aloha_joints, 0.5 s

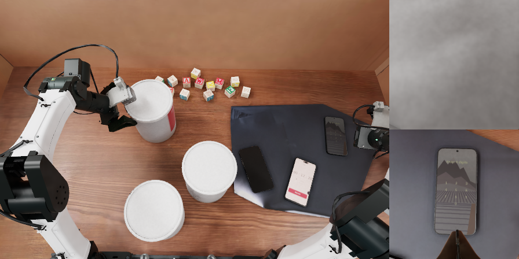R joints -43 116 98 -48 -18 -33, 385 -543 145, 48 -4 -88, -11 -99 -1, 0. L joints 3 118 101 -60 37 69, 448 180 163, 22 -60 -77, -93 -36 1, 96. Camera 75 -44 856, 41 2 -91, 3 -100 -1
[0.052, 2.063, 1.766, -1.052, 0.653, 1.197, 1.00, -0.753, 2.024, 1.708, -0.842, -0.314, -0.581, 0.00]

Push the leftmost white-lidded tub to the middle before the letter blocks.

[-0.126, 2.203, 1.953, -1.063, 0.706, 1.133, 0.99, -0.753, 2.024, 1.708, -0.842, -0.314, -0.581, 0.00]
